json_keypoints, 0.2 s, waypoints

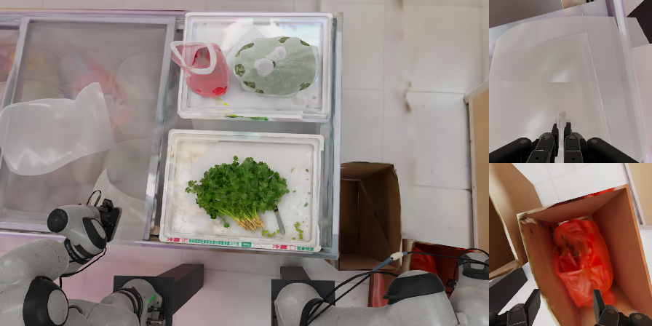R 65 -855 16, 0 1 -100, -40 -92 -1, 62. L 304 415 36, 5 -2 -100, -95 29 -5, 9. Camera 288 -206 1403, 16 8 -98, 1 -100 -8
{"right": {"points": [64.6, -855.3, 136.2, 80.8, -816.9, 16.4, 48.4, -892.3, 16.0]}, "left": {"points": [298.1, 416.7, 155.6, 290.5, 418.9, 35.0, 318.1, 410.4, 36.6]}}

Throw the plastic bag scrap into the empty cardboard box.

{"right": {"points": [64.6, -855.3, 135.7, 80.9, -816.4, 16.0, 48.3, -892.4, 15.4]}, "left": {"points": [307.4, 405.5, 263.3, 304.0, 406.7, 143.0, 323.1, 400.9, 144.0]}}
